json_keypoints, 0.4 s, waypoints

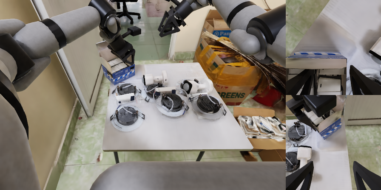R 669 -19 197, -5 70 -71, 100 2 -5, 60. L 620 125 89, 28 -33 -90, -77 -64 0, 53. Base. Camera 63 58 439, 69 0 -72, 0 -100 0
{"right": {"points": [675.1, -103.2, 282.0, 629.5, -19.8, 198.6, 709.2, -18.5, 194.5]}, "left": {"points": [586.7, 164.2, 197.4, 592.0, 101.8, 88.8, 647.6, 148.6, 88.9]}, "base": [0.0, 0.0, 0.000]}

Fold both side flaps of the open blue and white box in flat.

{"right": {"points": [675.1, -103.1, 282.1, 629.0, -19.8, 198.7, 709.8, -18.5, 194.6]}, "left": {"points": [577.1, 171.5, 228.7, 583.2, 107.3, 121.0, 639.3, 155.4, 120.9]}}
